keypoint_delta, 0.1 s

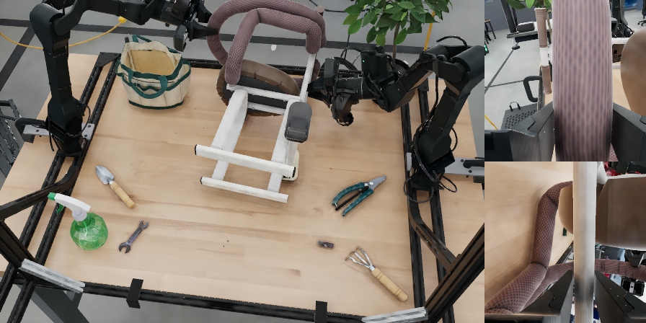R 143 933 921, -95 24 19, -26 -96 -9, 14. L -92 840 1072, 95 18 -25, -27 12 -95, 31. Camera 1055, -2 80 60, 100 3 0

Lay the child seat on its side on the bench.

R500500500497487499504514501 L498497502509497534491504474
